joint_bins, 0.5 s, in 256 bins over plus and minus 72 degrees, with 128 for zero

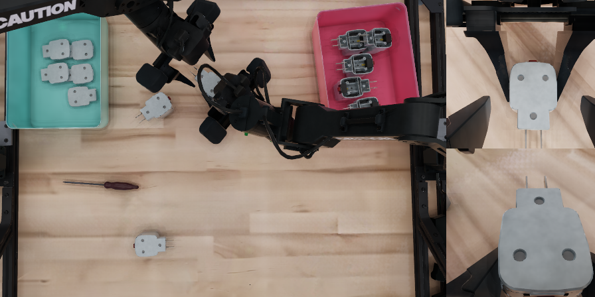R joints -10 122 54 28 24 18, 150 7 24, 52 64 -57, 78 -63 0, 42. L joints 36 122 91 -45 38 69, 171 32 90, -40 -51 -76, -79 62 0, 57. Camera -3 3 700, 4 -2 -100, -1 -100 2

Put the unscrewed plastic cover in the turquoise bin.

128 128 128 128 128 128 110 126 132 127 134 128 126 187
